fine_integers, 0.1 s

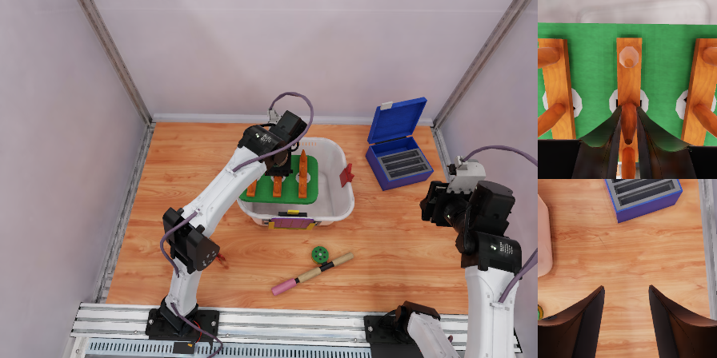R 267 -345 261, 81 -3 -58, -4 -100 0, 44. L 377 46 225, 50 -6 -86, -4 -100 5, 14. Camera -89 48 970, 51 3 -86, 3 -100 -1
26665,-34534,26071,27782,-523,14332,4385,37721,4627,22455,29806,-413,8029,1356

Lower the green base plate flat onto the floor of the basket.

26652,-34529,26079,27782,-517,14332,4348,37902,3492,23433,29946,239,9017,0
